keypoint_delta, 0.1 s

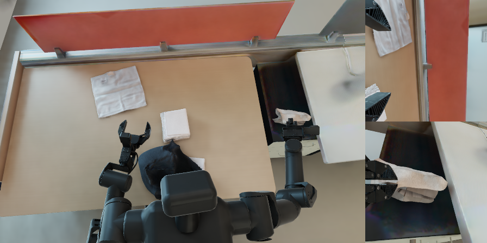R 643 1302 472, 36 74 58, 14 57 -81, 9. L -232 1104 418, 11 26 96, 99 -2 -10, 108. Camera 1441, 0 94 35, 100 0 0

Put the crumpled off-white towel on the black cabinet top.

R506540469500508490497497505 L500500500500500500500500500
